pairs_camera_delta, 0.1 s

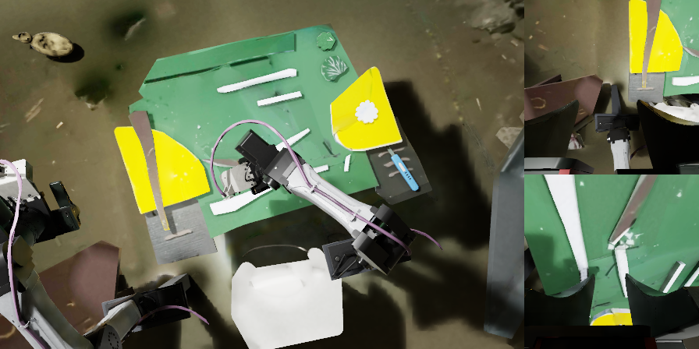R 18 -22 1132, -27 5 96, -40 -92 -6, 44. L -429 82 891, -11 -38 92, 97 -25 1, 86. Camera 1210, -1 -9 -100

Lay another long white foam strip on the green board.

R: position x=+5 y=+43 z=+11 rotation rx=-3.3 ry=-1.6 rz=-0.5 grip=+1 | L: position x=+0 y=+0 z=+0 rotation rx=-0.1 ry=+0.0 rz=+0.0 grip=+1
